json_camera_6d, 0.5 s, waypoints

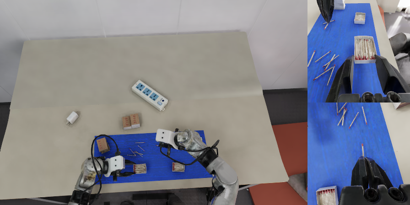R 40 178 999, -54 29 79, 16 -89 43, 1. L -79 261 946, 87 17 46, 6 89 -45, 32. Camera 1020, 1 -44 -90
{"right": {"position": [0.040, 0.178, 0.999], "rotation": [-0.829, -0.357, -0.431, 0.159, -0.888, 0.432], "gripper": 0.001}, "left": {"position": [-0.079, 0.261, 0.946], "rotation": [0.481, -0.418, -0.771, 0.063, 0.893, -0.445], "gripper": 0.032}}

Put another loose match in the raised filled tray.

{"right": {"position": [-0.012, 0.202, 0.951], "rotation": [-0.829, -0.216, -0.515, -0.011, -0.916, 0.401], "gripper": 0.000}, "left": {"position": [-0.079, 0.261, 0.946], "rotation": [0.480, -0.418, -0.771, 0.064, 0.893, -0.445], "gripper": 0.030}}
